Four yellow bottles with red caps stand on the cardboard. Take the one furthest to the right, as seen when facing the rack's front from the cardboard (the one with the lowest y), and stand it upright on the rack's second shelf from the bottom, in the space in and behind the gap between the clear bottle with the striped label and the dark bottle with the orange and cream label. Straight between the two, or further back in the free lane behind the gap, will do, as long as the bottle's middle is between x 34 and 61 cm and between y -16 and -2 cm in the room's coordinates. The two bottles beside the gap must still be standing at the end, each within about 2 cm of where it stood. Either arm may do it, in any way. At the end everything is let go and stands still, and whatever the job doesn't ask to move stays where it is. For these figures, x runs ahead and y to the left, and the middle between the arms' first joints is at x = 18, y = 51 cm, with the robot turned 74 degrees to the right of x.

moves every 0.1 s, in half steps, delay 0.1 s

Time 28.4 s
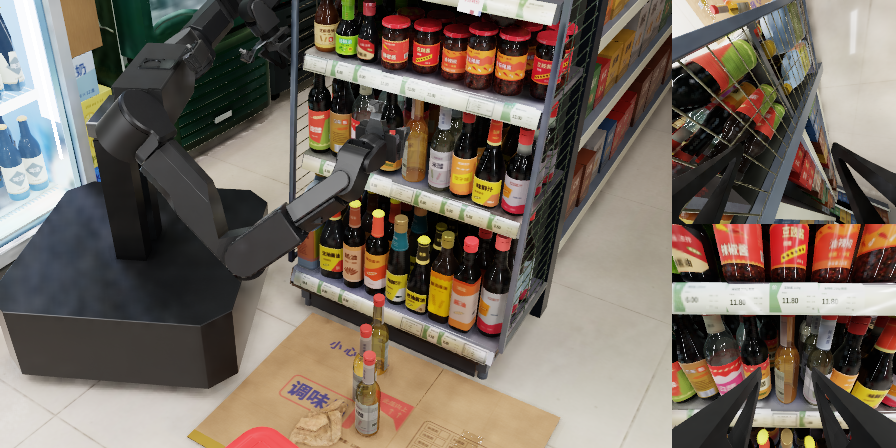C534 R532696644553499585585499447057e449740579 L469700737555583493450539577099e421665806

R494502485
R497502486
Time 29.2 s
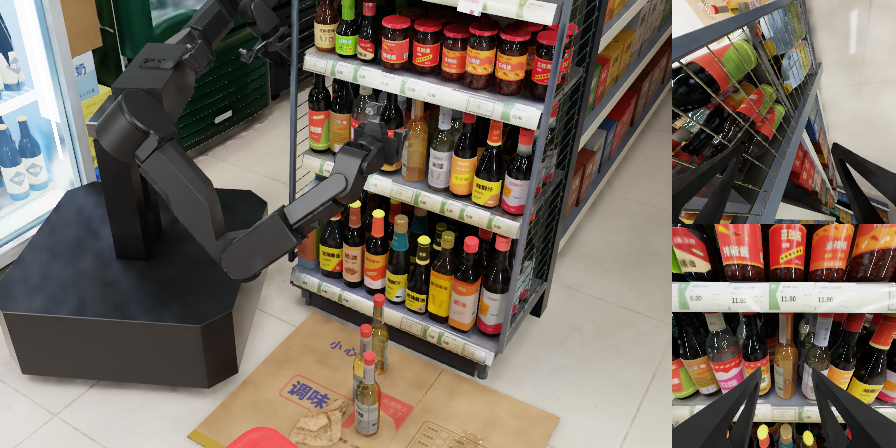C534 R531697642554499584584499446057e447740578 L469700737555583493450539577099e421665806

hold
hold
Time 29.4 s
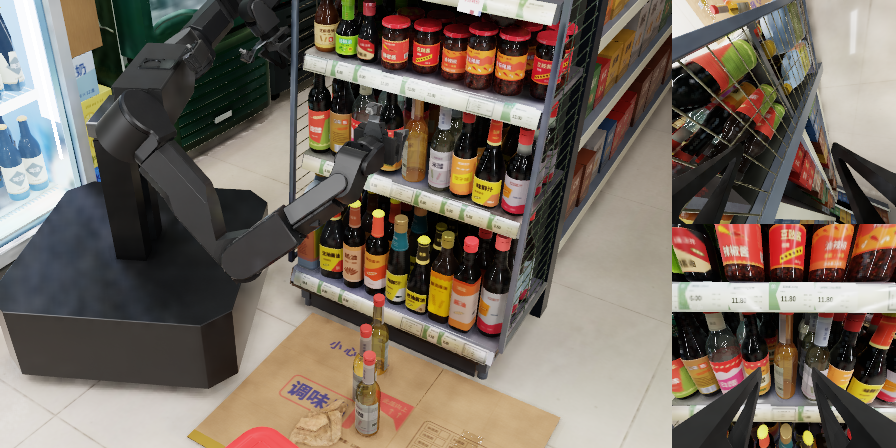C534 R531697642554499584584499446057e447740578 L469700737555583493450539577099e421665806

hold
hold
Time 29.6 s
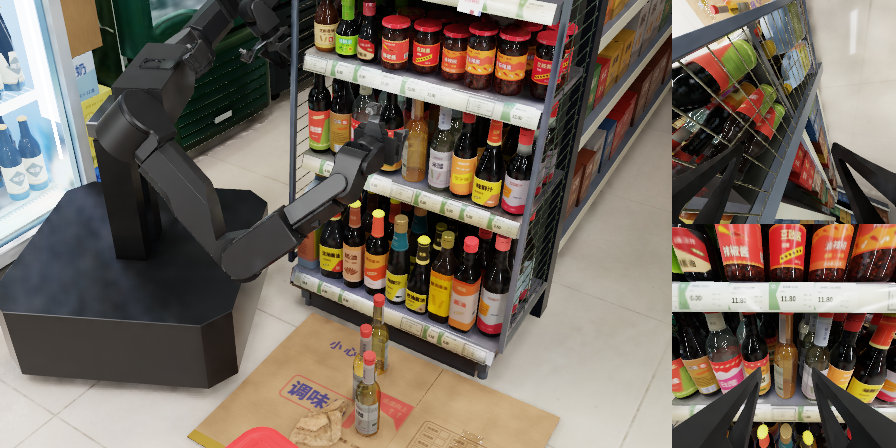C534 R531697642554499584584499446057e447740577 L469700737555583493450539577099e421665806

hold
hold
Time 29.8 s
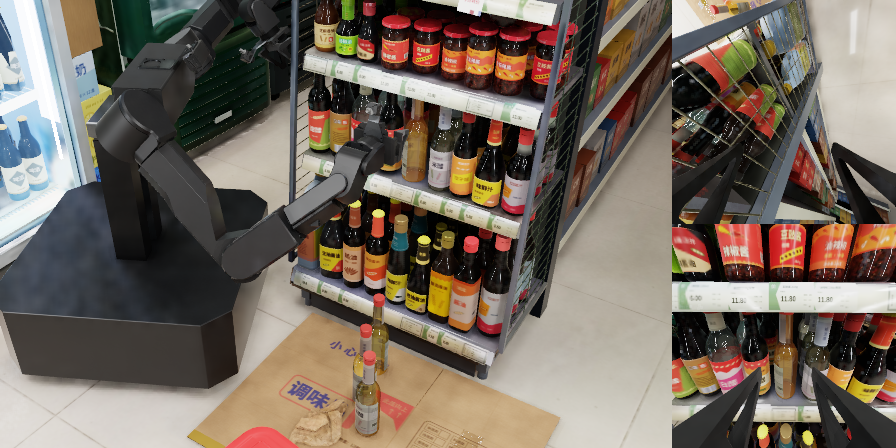C534 R531697642554499584584499446057e447740577 L469700737555583493450539577099e421665806

hold
hold
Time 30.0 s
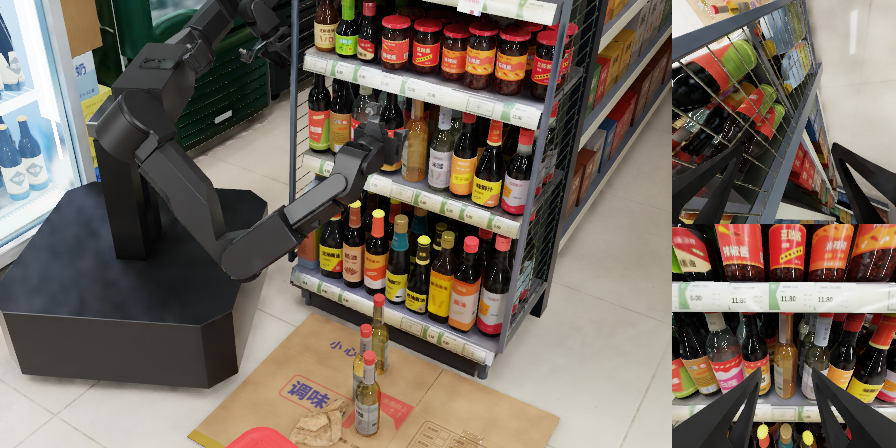C534 R531697642554499584584499446057e447740577 L469700737555583493450539577099e421665806

hold
hold
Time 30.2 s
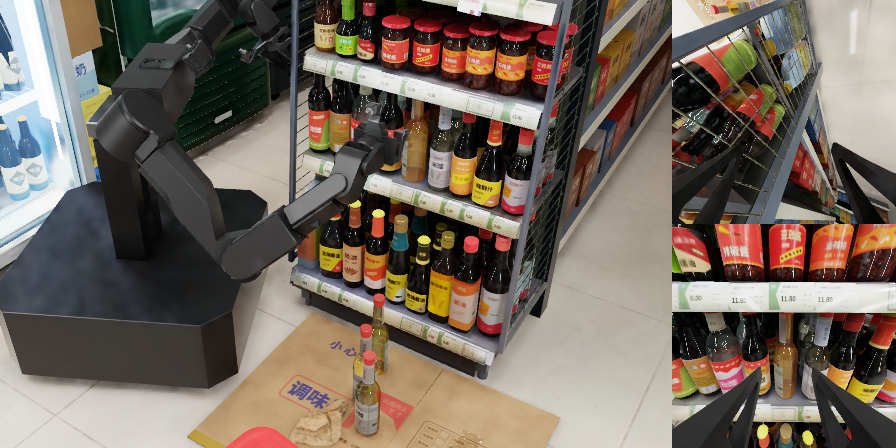C534 R531697642554499584584499446057e447740577 L469700737555583493450539577099e421665806

done
